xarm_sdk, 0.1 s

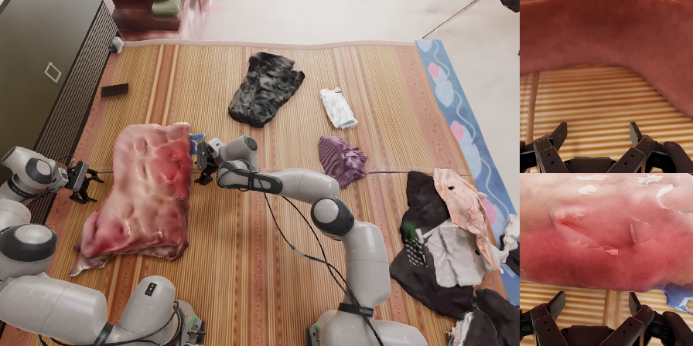R 593 310 43, -7 73 -68, 99 14 4, 89. L 484 731 15, 0 -42 -91, -100 1 0, 89. Camera 75 5 1134, 44 1 -90, 6 -100 2
right.set_servo_cartesian([592.5, 310.0, 42.8, 176.2, -46.7, 100.5])
right.set_gripper_position(848)
left.set_servo_cartesian([483.9, 730.7, 14.6, -179.8, -25.1, -90.7])
left.set_gripper_position(847)

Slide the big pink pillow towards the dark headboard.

right.set_servo_cartesian([552.5, 295.7, 18.2, 180.3, -45.0, 97.6])
right.set_gripper_position(845)
left.set_servo_cartesian([482.8, 730.7, 17.3, -180.4, -25.3, -91.0])
left.set_gripper_position(848)
